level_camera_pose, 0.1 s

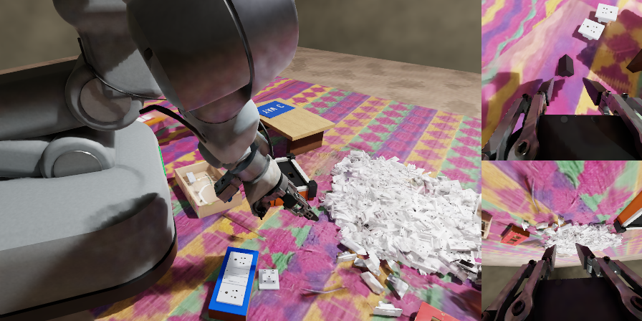R 168 492 584, 68 71 18, -25 0 97, 40. L -122 610 1355, 13 81 58, 98 0 -21, 56. Camera 663, 0 51 86, 100 0 0
R542623396568571518475500597040 L469653589513581558598500479056

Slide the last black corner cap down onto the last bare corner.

L469654590512581558598500479057
